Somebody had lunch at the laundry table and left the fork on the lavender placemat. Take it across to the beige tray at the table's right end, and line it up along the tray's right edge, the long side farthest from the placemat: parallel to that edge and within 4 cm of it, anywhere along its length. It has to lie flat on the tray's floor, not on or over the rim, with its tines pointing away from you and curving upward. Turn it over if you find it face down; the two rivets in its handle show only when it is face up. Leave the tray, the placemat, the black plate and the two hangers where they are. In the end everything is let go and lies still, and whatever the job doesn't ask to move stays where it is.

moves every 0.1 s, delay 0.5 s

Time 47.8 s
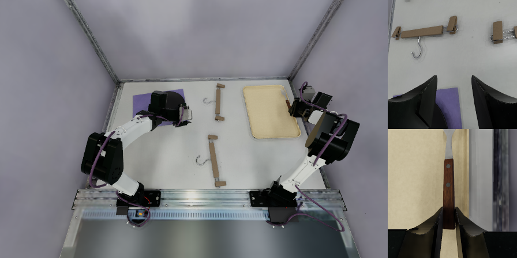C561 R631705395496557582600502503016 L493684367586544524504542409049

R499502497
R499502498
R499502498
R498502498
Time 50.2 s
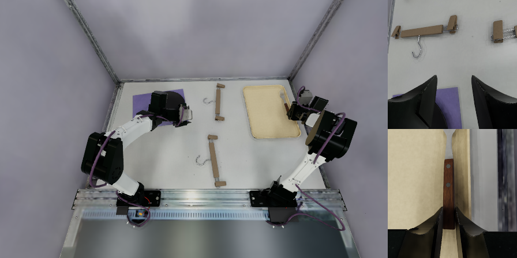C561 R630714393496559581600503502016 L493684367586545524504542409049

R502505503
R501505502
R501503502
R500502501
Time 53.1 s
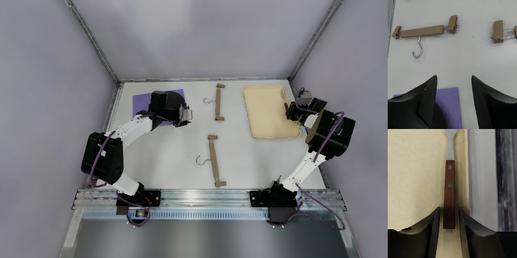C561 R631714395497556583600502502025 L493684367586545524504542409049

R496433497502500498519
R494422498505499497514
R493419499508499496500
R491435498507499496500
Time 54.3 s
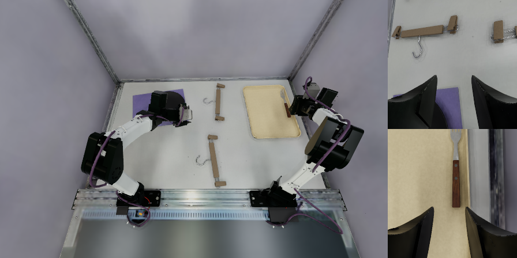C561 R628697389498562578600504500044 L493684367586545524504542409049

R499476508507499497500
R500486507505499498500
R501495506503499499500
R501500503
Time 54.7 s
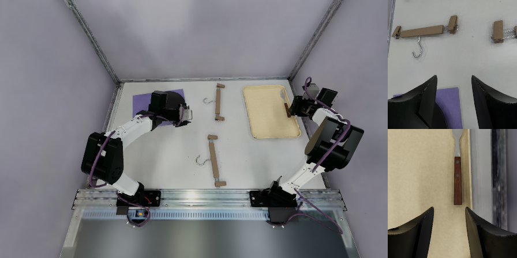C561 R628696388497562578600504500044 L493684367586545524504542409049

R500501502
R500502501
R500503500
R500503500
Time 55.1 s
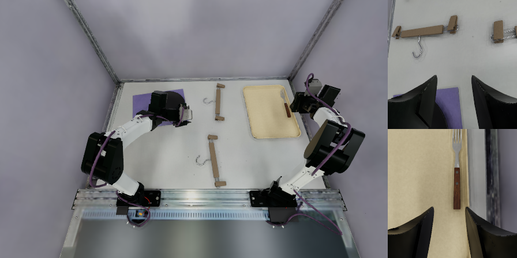C561 R628690390499557582600501501044 L493684367586545524504542409049

R500504500
R500504500
R500504500
R500504500
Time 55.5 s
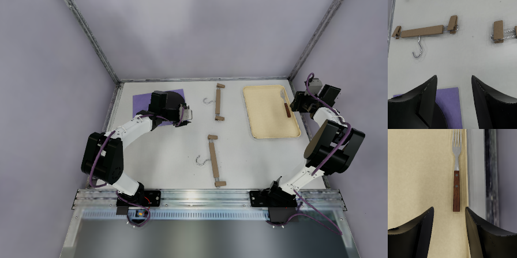C561 R628689391498556583600501502044 L493684367586545524504542409049

R500503500
R500503500
R501503500
R500503500
R500502499
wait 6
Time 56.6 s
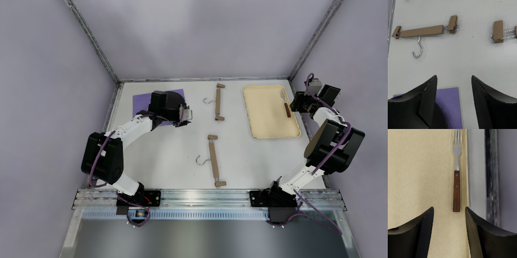C561 R628690391498557582600501502044 L493684367586545524504542409049

hold
hold
hold
hold
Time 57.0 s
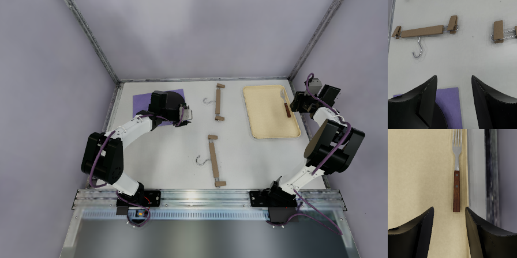C561 R628690391498557582600501502044 L493684367586545524504542409049

hold
hold
hold
hold
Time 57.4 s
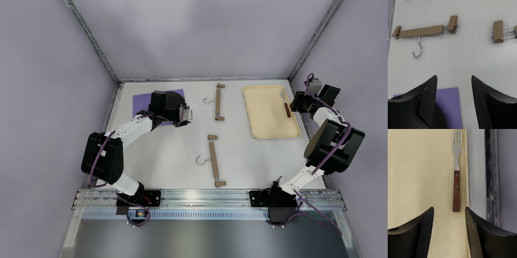C561 R628690391498557582600501502044 L493684367586545524504542409049

done
